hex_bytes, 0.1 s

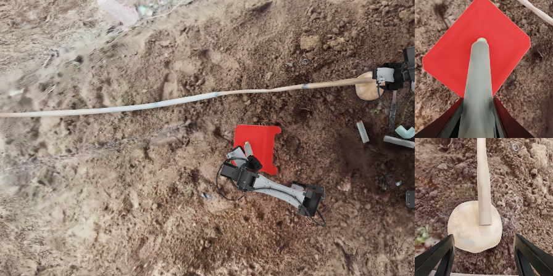R 70 1660 472, -68 71 17, 4 -19 98, 65. L -462 1519 131, -16 87 46, 84 -13 53, 31. Camera 1811, -40 91 14, 92 40 0

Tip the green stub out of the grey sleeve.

800800800800800800534804801805800800800FFF
